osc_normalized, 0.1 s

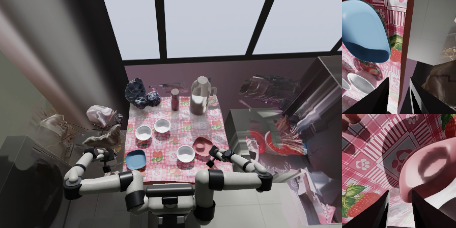R 369 -299 67, 39 18 -90, 52 76 38, 29. L 334 399 122, 25 -34 -90, -6 93 -37, 27. Camera -146 -22 1347, 56 1 -83, -1 -100 -3

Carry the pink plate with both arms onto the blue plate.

[0.021, 0.017, -0.054, 0.000, 0.000, 0.000, 0.34, 0.000, 0.000, 0.000, 0.000, 0.000, 0.000, 0.38]
